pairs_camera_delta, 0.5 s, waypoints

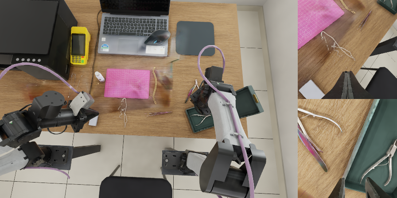R 225 25 751, 7 20 98, 62 76 -20, 22. L -205 56 643, 67 -3 74, 59 63 -51, 0. Camera 808, 0 -23 -97

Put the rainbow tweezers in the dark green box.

R: position x=-40 y=-39 z=+15 rotation rx=+1.1 ry=-5.3 rz=-20.6 grip=+3 | L: position x=+0 y=+0 z=+0 rotation rx=+0.0 ry=+0.1 rz=+0.0
